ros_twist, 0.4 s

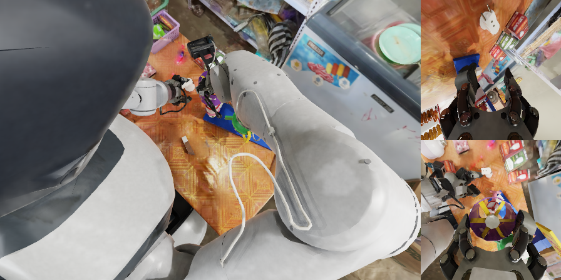R 390 72 300, 17 47 -87, 94 -35 -1, 97. L 369 187 153, 66 7 -75, 61 54 58, 54. Camera 128 -177 925, 20 19 -96, 71 -71 1

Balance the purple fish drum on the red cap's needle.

right_twist: {linear: {x: 0.000, y: 0.000, z: 0.000}, angular: {x: 0.00, y: 0.00, z: 0.00}}
right_gripper: {position: 0.092}
left_twist: {linear: {x: 0.044, y: 0.047, z: -0.039}, angular: {x: -0.26, y: 0.49, z: 0.44}}
left_gripper: {position: 0.053}
